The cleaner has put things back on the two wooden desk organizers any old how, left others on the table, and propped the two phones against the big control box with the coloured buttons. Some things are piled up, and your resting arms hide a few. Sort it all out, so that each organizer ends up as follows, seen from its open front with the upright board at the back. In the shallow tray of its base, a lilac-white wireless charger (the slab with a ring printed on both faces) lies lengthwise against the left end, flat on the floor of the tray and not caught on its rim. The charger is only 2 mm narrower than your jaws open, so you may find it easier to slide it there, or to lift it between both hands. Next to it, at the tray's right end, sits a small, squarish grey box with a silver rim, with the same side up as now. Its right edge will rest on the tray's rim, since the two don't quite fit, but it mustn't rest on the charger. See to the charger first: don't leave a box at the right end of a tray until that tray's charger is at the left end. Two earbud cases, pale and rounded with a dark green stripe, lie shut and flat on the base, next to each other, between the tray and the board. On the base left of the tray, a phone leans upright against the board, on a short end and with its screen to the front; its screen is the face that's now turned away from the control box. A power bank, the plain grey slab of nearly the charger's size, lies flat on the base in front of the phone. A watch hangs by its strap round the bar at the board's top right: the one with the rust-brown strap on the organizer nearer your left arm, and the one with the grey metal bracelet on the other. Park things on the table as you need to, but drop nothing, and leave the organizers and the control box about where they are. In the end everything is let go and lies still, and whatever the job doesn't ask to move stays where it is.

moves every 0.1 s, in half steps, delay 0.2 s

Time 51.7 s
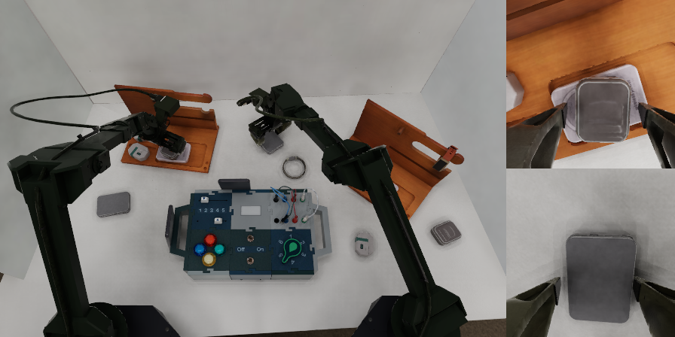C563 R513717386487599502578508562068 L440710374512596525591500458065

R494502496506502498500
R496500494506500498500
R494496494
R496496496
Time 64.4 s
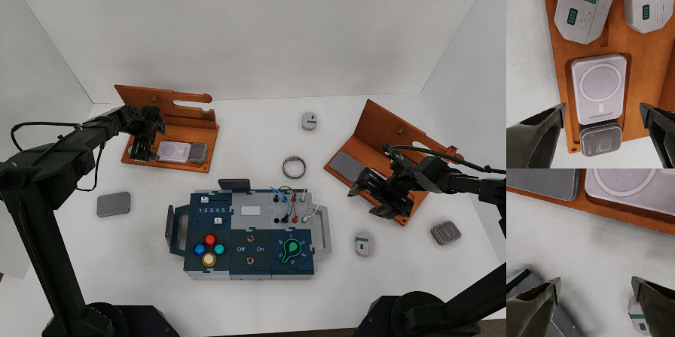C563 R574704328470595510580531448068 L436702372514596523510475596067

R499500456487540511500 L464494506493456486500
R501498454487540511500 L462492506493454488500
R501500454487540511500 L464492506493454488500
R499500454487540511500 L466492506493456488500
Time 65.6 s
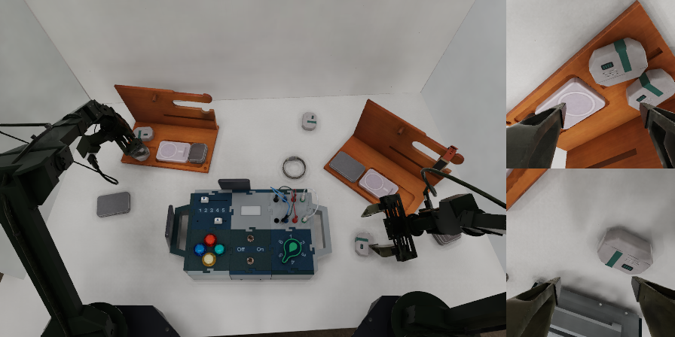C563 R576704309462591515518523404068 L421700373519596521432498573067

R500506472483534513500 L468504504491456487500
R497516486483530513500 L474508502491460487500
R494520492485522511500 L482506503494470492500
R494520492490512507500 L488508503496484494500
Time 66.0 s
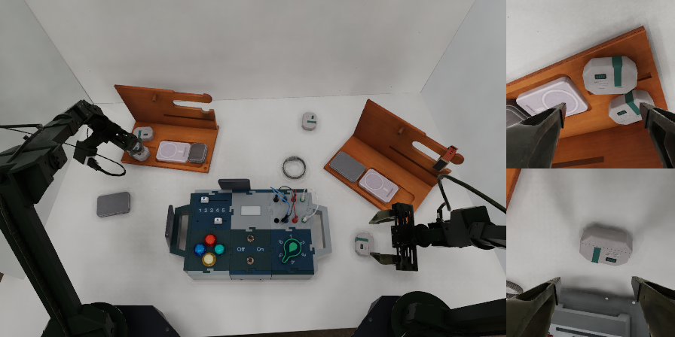C563 R577703305459590517494516401068 L416701373521596520415507552067

R494518494494506504500 L492510506500492498500
R494518494 L492512506
R494518492 L492512504
R494520494 L494514504
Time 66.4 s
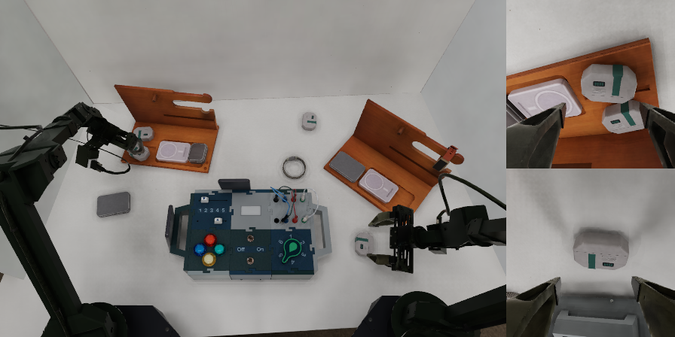C563 R577706305458589516485511402068 L415703373521596520411510545067

R494514492 L494510502
R494508494 L492504502
R494506492 L494498502
R492504492 L494498502
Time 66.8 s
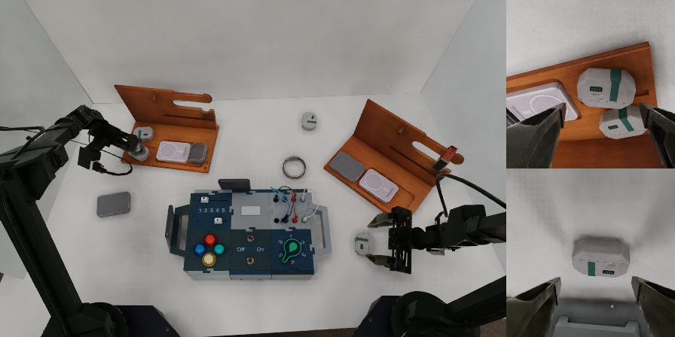C563 R577708305458589516485511402068 L415706373521596521411510544067

R494504492 L494498502
R492502492 L494498502
R494502492 L494498502
R494502494 L496498502
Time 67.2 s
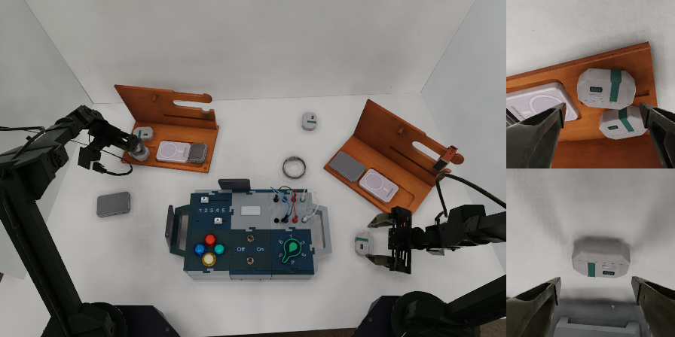C563 R577709305458589516484510402068 L415706373521596521411510544067

R494502494
R496502494
R498500496
hold
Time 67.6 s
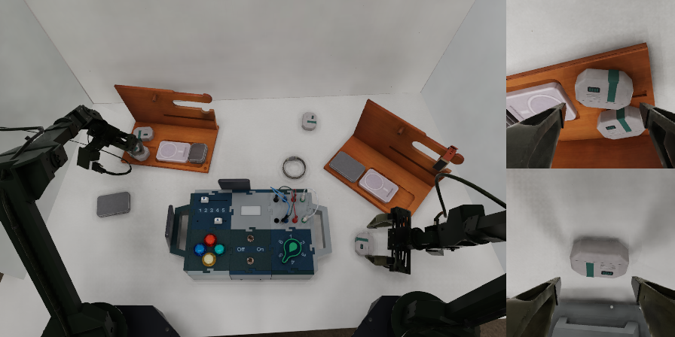C563 R577709305457589516485510402068 L414706373521595521410511543067

hold
R496504498 L502504502
R494510496498500502500 L502510506
R492512494 L504512504502502500500
R494512496 L506512504
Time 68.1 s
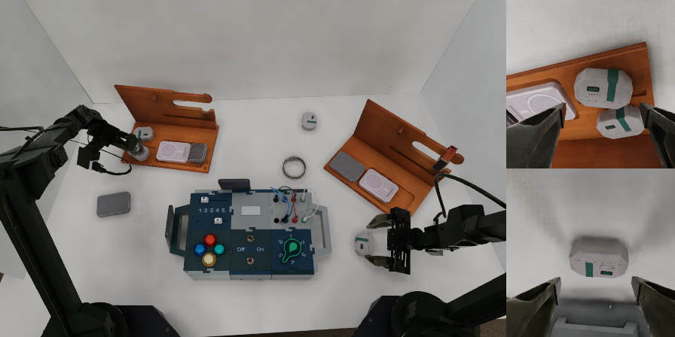C563 R577709304457589515485510402068 L414706374521595521410511543067

R498514500 L504516502
R498514500 L504516500
R500512500 L504514498
R500508502 L502510500
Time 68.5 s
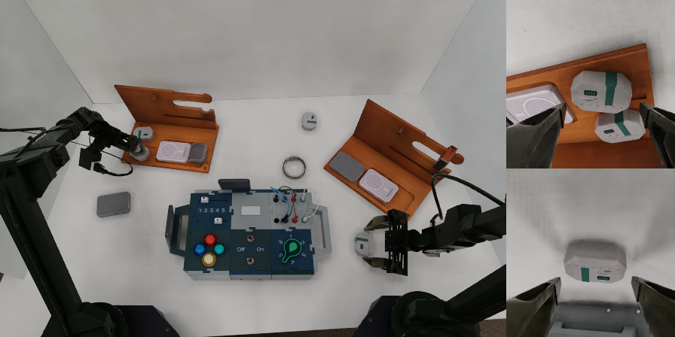C563 R576712304456589515486509401068 L414708374521595522410510543067

R502504502 L502506498
R502502504502502498500 L504504498498500500500
R504502508 L506502496
R501502510504500496500 L510502495
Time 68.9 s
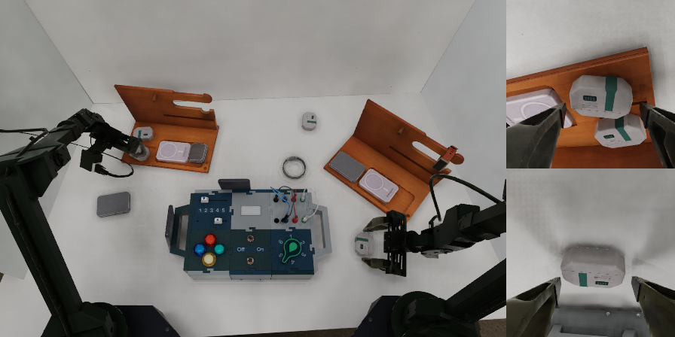C563 R576713304456589515485509402068 L414709374522595521411511543067

R501502510506500496500 L514502495496500500500
R501504510506500498500 L514504495
R502506506 L514506495
R500508502502502498500 L514510495
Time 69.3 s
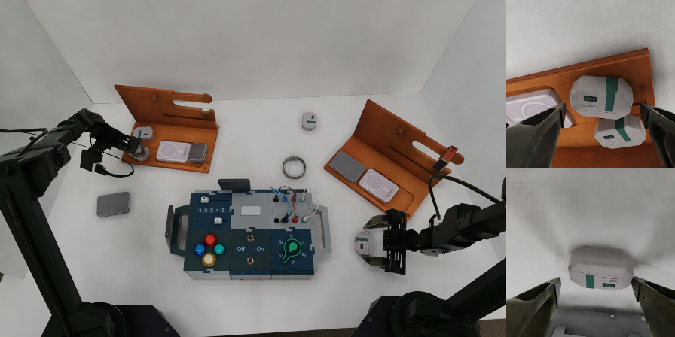C563 R576713306458589518485512402068 L414709374522595521410511543067

R502510502 L512514495
R500510500 L512516495
R500510500 L512516493
R500508500496500502500 L510508497500502504500
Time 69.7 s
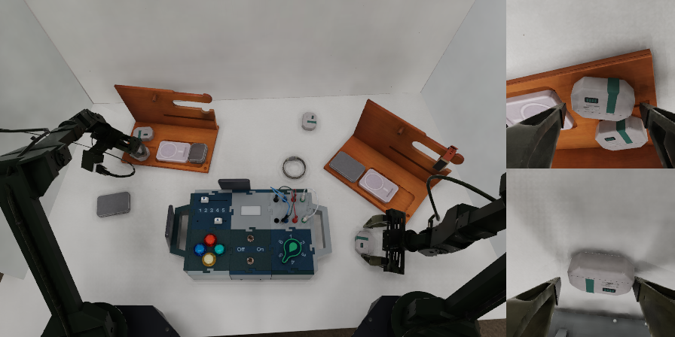C563 R576714306459589519485514402068 L414710374521595521410511543067

R500506500492500502500 L510504499502502506500
R500506498484500503500 L508508494503502510500
R502506502482498505500 L508512492505502512500
R502502504488496503500 L510504495506502508500
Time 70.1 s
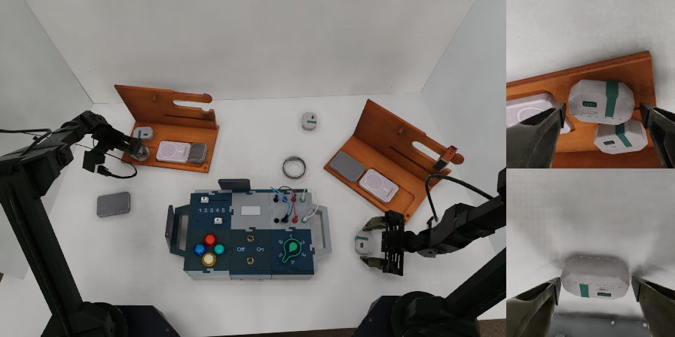C563 R576716305458589516484509402068 L414712374519596522410508543068

R502500504 L510496497
R502500504 L510490501
R502500506 L508488500
R502500506 L508488498
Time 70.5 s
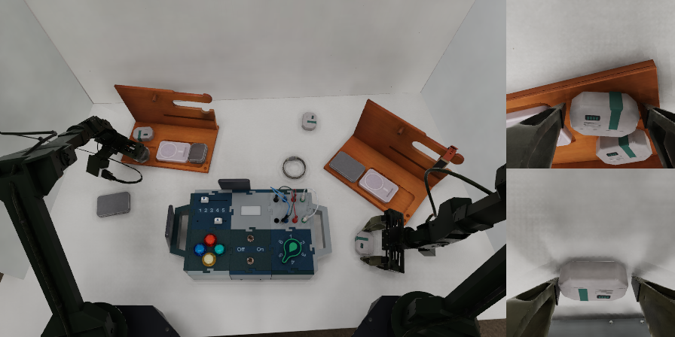C563 R576716304456589508484502401068 L414715373515596523410504543068

R502500506 L508488500
R502500506 L506492502
L504496502
hold
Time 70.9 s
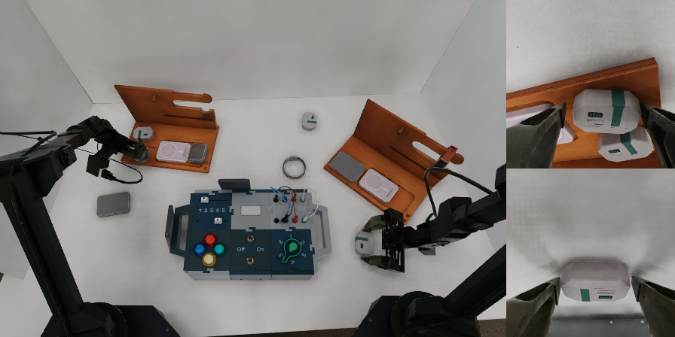C563 R576716305456589508485502401068 L415713373515596524410504543068

hold
hold
R500500500500500500480 L500498500500498500480
R500500500500500500480 L500498500500500500480
R500500500500500500488 L500500500500500500488
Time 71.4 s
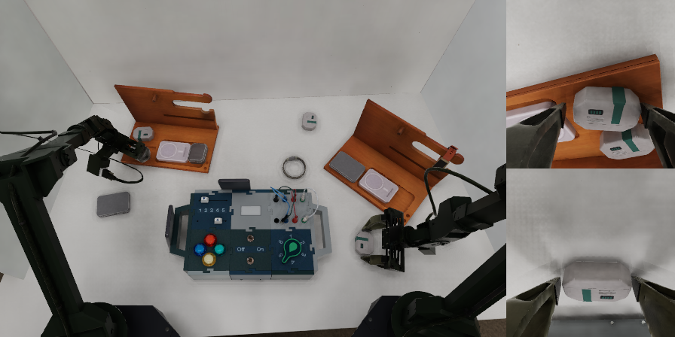C563 R576716305456589508485502401064 L416713373515596524410503543064

R500500500500500500489 L500500502500500500488
R500500500500500500489 L500500502500500500488
R500490504502500498490 L500490506
R502482508504500498490 L497480510504500500490
R504470506510488495490 L499480510
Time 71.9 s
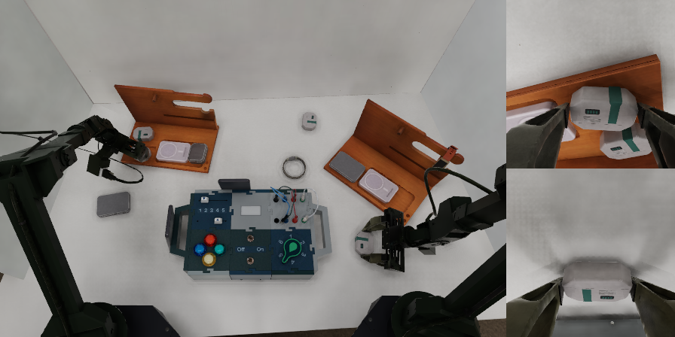C563 R576716305456589508485502401060 L416713373515596524410504543061

R504462500515478491490 L498484508
R502462492519468489490 L498490504
R501464484519462487490 L498492504
R503468482519458487490 L498494504
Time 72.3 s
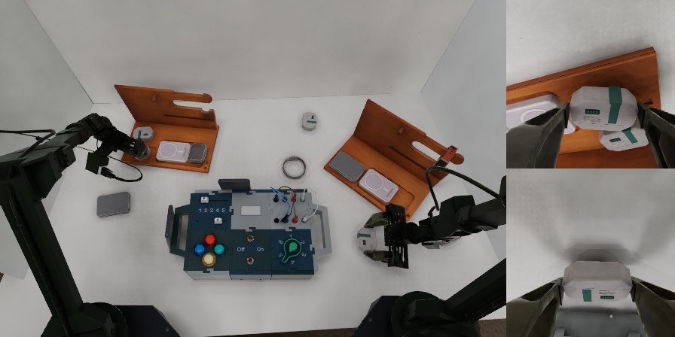C563 R577712307459590511493508401060 L416711374515596525410503544061

R505468482521458485490 L498494502
R505468482521456485490 L498494502
R505468482519456485490 L498492502
R507470486517456485490 L498490502
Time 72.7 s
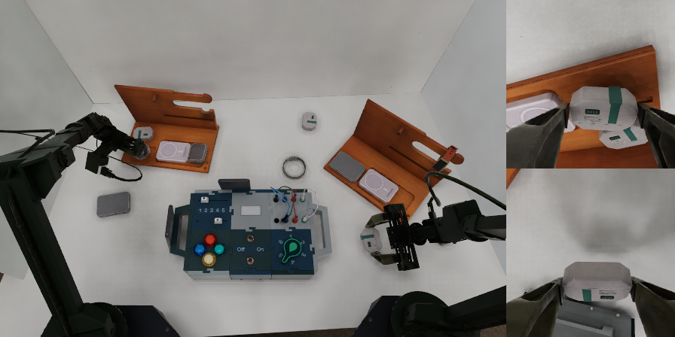C563 R578706305463592512517520403060 L416710374515596525410503544061

R509470487517458485490 L498486502
R511470491517456485490 L502480502500496500490
R512470495517456485490 L506476504500494500490
R516472501517456483490 L516480507500494500490
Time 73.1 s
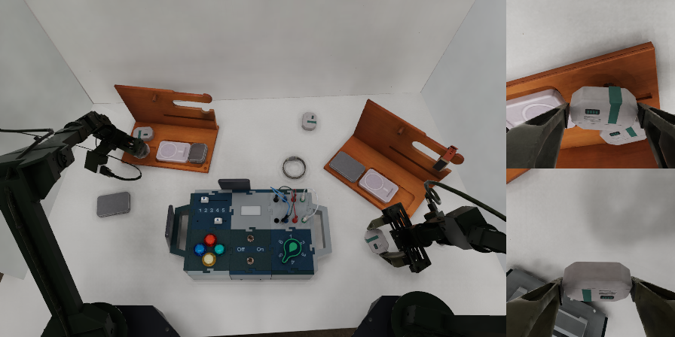C563 R579700303468594513543527414060 L416709374515596525410503543061

R518474507515456483490 L523484509500494500490
R519476517515456483490 L527492512500494500490
R520476527517456483490 L527494512498494500490
R522480533517456483490 L527496514500494502490
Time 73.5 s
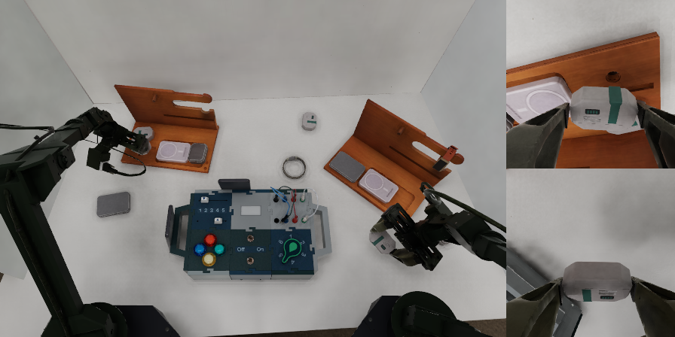C563 R581696302473595513566528431060 L418706375514596525408503539061

R522482535515456483490 L527494518500494502490
R520486537515456483490 L525496520502494500490
R520488537515456483490 L523496517
R520490539513456483490 L523500517502494500490
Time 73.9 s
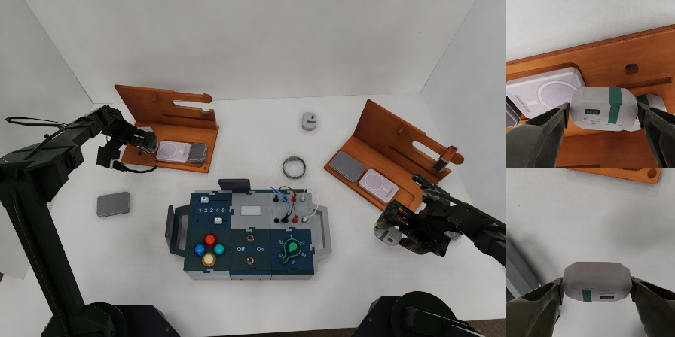C563 R584693306478597514585526454060 L423705376513596524407503536061

R520492539513458483490 L525498518502492500490
R518494539513458483490 L525500518502494502490
R518494541513458483490 L527502516500494502490
R518494541511456483490 L525504516
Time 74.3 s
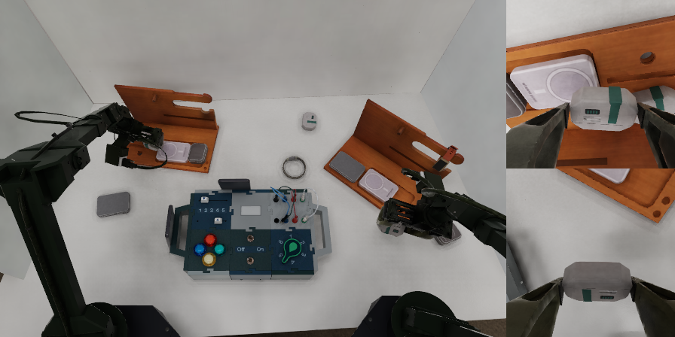C563 R587692310484597516596519480060 L428705378512596526405503532061

R517494543511456483490 L525506516500494500490
R517496543509456483490 L525508514500494500490
R517496543509458481490 L525512512498494500490
R515496543509458481490 L525514512498494500490
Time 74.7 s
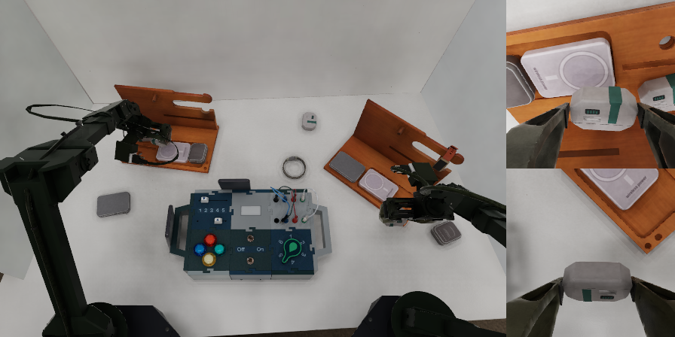C563 R589692316488598517599510507060 L433703380511596527404502529061

R514498541509456481490 L525516512498494500490
R515498543509456483490 L525518510496494500490
R515496545509456483490 L525516510496494500490
R515498543507458480490 L525516510496494500490
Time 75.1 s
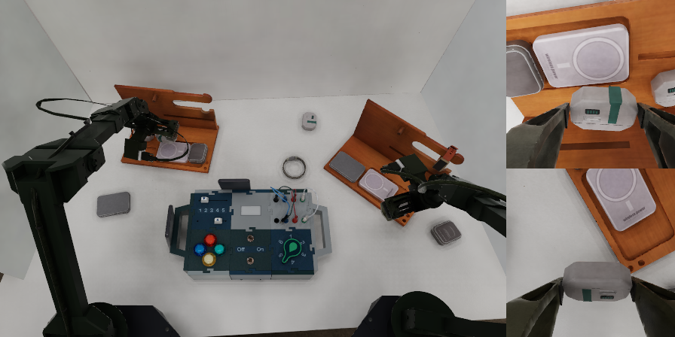C563 R592693321494598518594499534060 L437703383510596528403502525061

R513498543507458480490 L525516510498492500490
R511498543507456480490 L525514512498494500490
R513498545507456480490 L525514512498494500490
R513498545505456480490 L525514510498494500490
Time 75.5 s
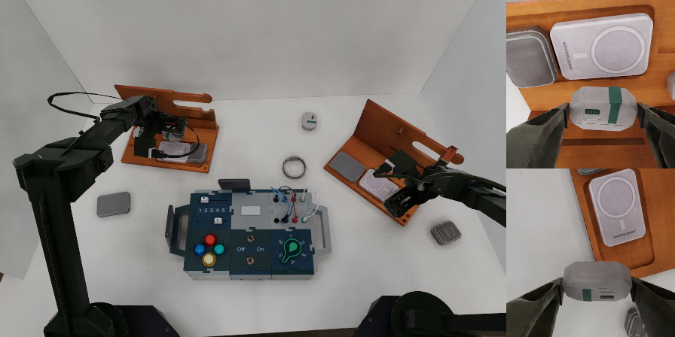C563 R594693327500598520581489558060 L442702384509596528402503521061

R511498545505456480490 L525514510498494500490
R511498545503458482490 L527514510
R511500545503458482490 L525514512
R511500545503458480490 L525514512
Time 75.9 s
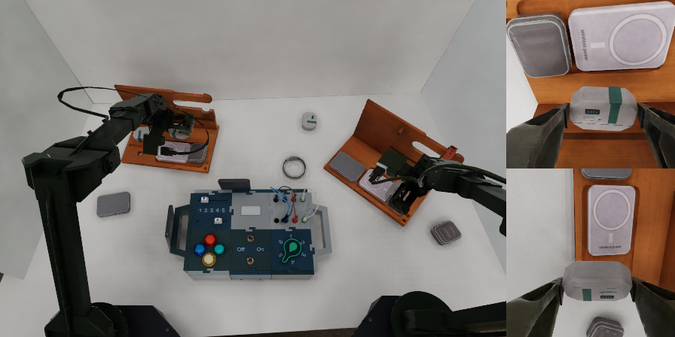C563 R596694332505598521561480577060 L447702386508596528402503518061

R509500545503456480490 L525512512
R507500545503456480490 L525512510
R509498545503456480490 L525514510
R509500545501456480490 L523516511
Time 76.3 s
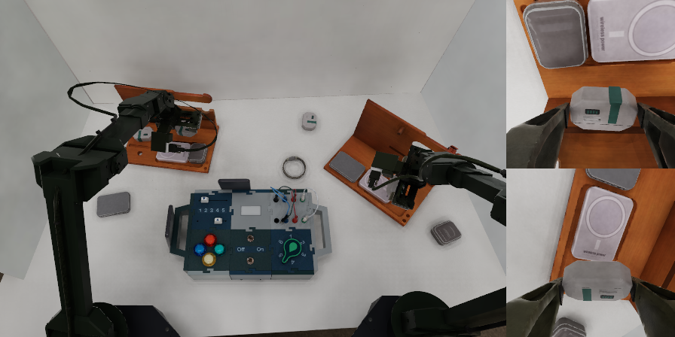C563 R597696338510597522536476590060 L452701388508596528402503518061

R507500545501458480490 L525520512
R507500545499458480490 L517526511
R507500545499458480490 L513532511
R507500545499456478490 L504532506
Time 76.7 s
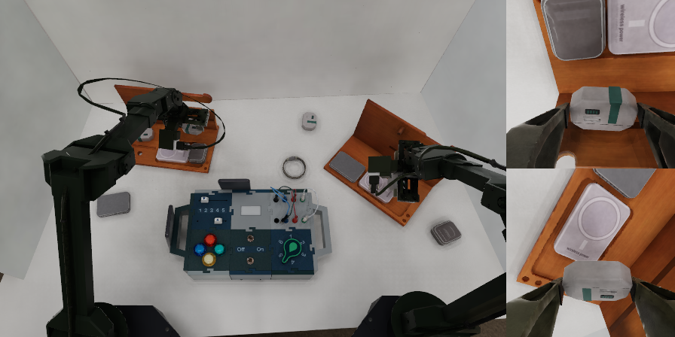C563 R599697343515596524508475596060 L456701390508596528402503518061

R507502543497458478490 L502528506
R505502542497456480490 L500524506
R507502543497456480490 L500524504
R507502543497458480490 L500524504
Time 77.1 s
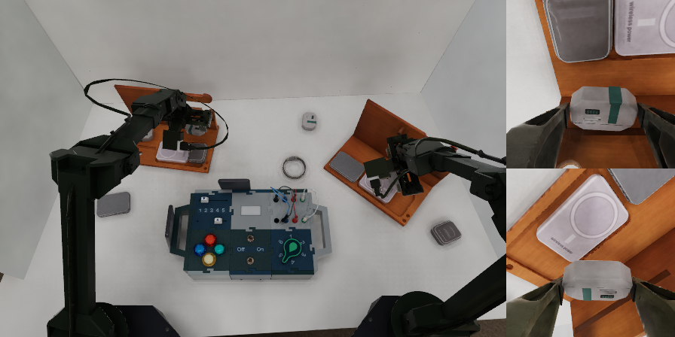C563 R600699349521595525479479596060 L458704390508596527402503518061

R505504542495458478490 L500524504
R504506540495458478490 L500526502
R504504540493458478490 L500524504
R506508538493458478490 L500526502
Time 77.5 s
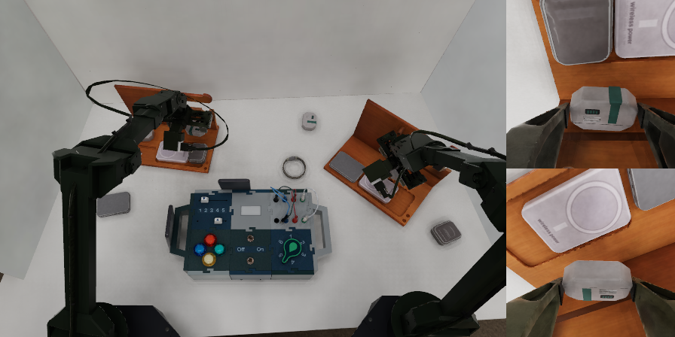C563 R601702354525593526454488588060 L457706391508596527402503518061

R506508538493458478490 L500524504
R506514530495466484490 L498526502
R505514524497476488490 L500524502
R503512518500484492490 L500522502
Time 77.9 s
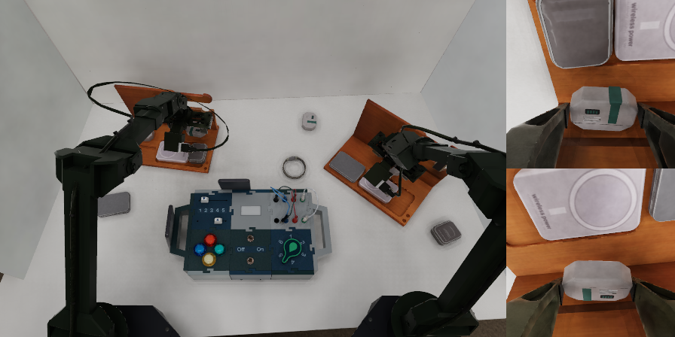C563 R602705359530591527433500574060 L457707391508596527402503518061

R503510516502490494490 L502522502
R501506514 L500520502
R501506514 L500518502
R501506514 L500520502
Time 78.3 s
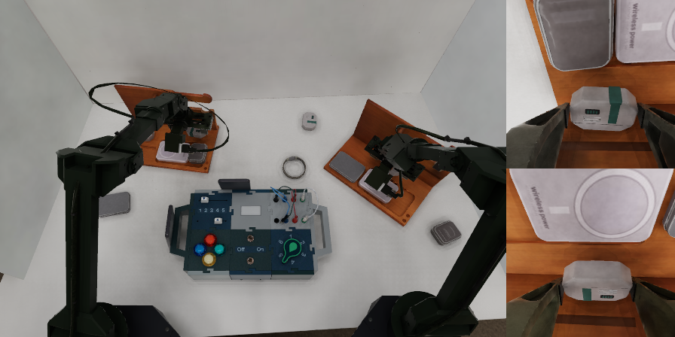C563 R603709360532590528427505568060 L458708391508596527402503518061

R501506516 L500518502
R501500514 L500514502
R501494514 L500510502
R501492512 L500510500
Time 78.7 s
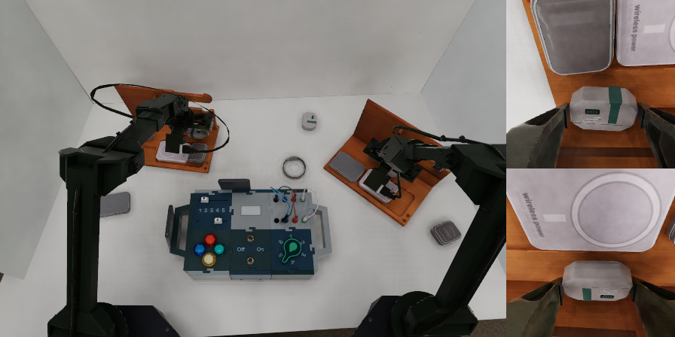C563 R603712361532590528426505567060 L458710391508596527402503518061

R501490512 L498508502
R501490510 L500510500
R502490508 L500506500
R502492506 L500504500
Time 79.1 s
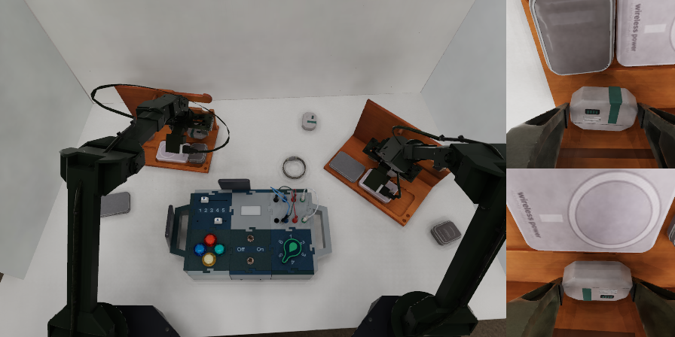C563 R603712361532590529426505567060 L458710391508596527402503518061

R502492504
R502492504
R502492504
R502494504
R502496502
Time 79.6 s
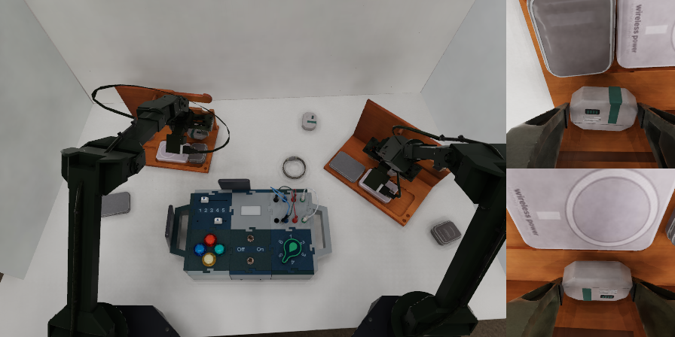C563 R603712362532590529426505567060 L458711392508596527402503518061

hold
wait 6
R496500502 L500502498498498500490
R490502503 L496506494496494500490
R488506501 L498506492496494500490
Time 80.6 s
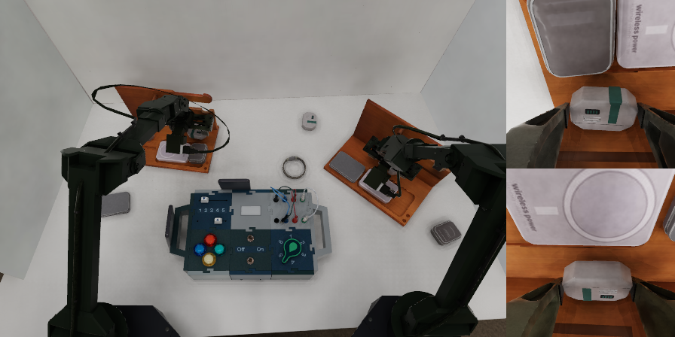C563 R603711362532590530426504567060 L458711392508596527402503517061

R486508501500498500490 L500508492
R488512499 L500512494
R492514498 L498514494
R492516496 L498510494
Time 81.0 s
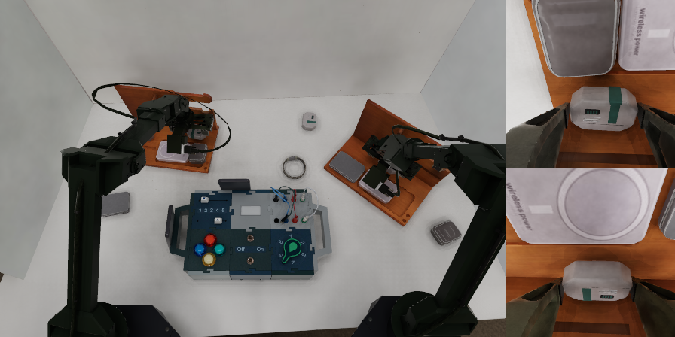C563 R603711363532590531426503567060 L457711391507596526401504514061

R492516494 L500508494
R492516494 L498506496
R492516494 L498506496
R492516494496498502514 L500506494498500502514
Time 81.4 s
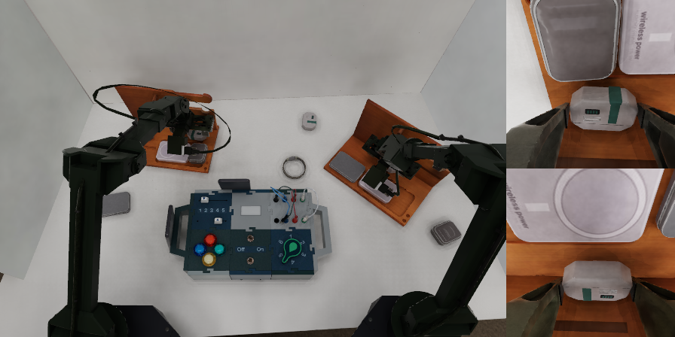C563 R603711364532589532426503567060 L457712391507596526401504514061

R494512496498498502509 L500504496498500502508
R494506498500498500507 L498504496498500500506
R498504496 L498504498
R500504496
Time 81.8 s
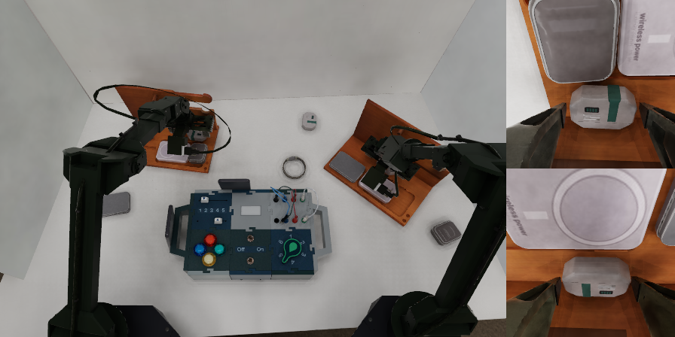C563 R602712363532590531426503567068 L457713391507596526401503514067

R500504494
R502490498 L500486502502500500500
R502476502502500500500 L502470506504500500500
R502460504 L502460506
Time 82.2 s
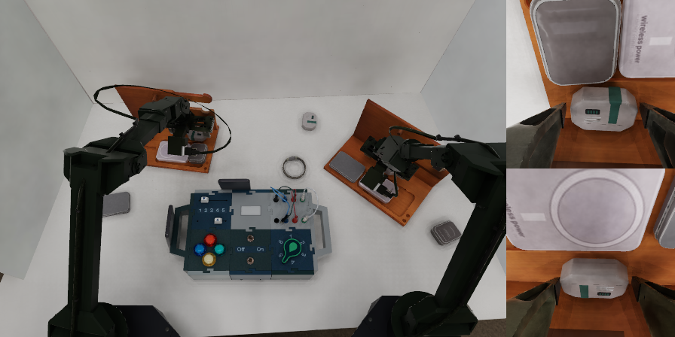C563 R602712363532590531425503566068 L457713391507597525401503514067

R502444508 L502448506
R509438487502506506500 L502438506
R516438467497510514500 L500432506
R527458444495516520500 L481442489
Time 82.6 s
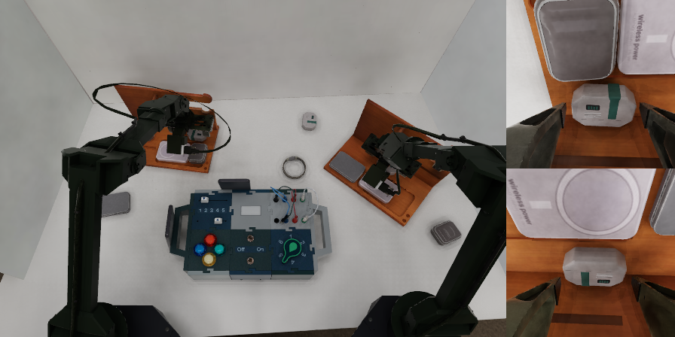C563 R601708363531590531425503566068 L457710390507597525401503514067

R538480430493522522500 L462454472
R539494422493522522500 L444460463
R527494450497516514500 L453466477
R527494452495516514500 L449472483504494500500
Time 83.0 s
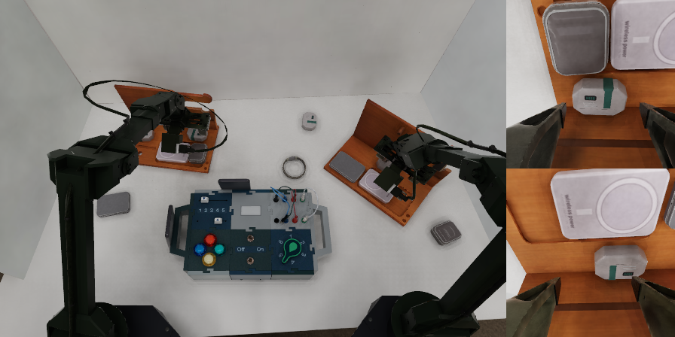C563 R605703353523594524429500571068 L455705387507597525401503515067

R529496444493514518500 L447478481504492500500
R540498428491518521500 L433482476504490500500
R533496448495518514500 L449480487504492500500
R531496450493518514500 L446484499504492500500
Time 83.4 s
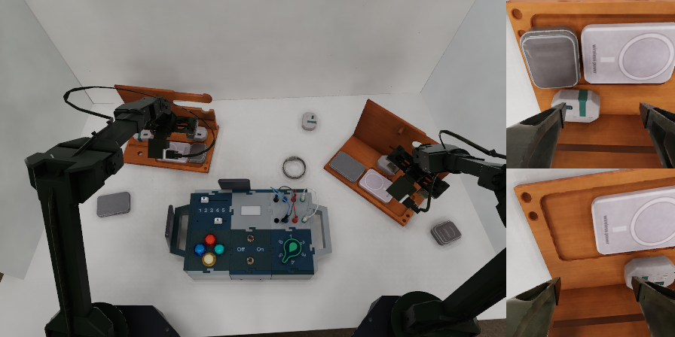C563 R609703343515597517434497575068 L447704382506597525401503512067

R534496442491516515500 L441488508504492502500
R544496429487520519500 L431492512504488502500
R535496450491516513500 L445492511502490502500
R533492452491516513500 L445492515502490500500
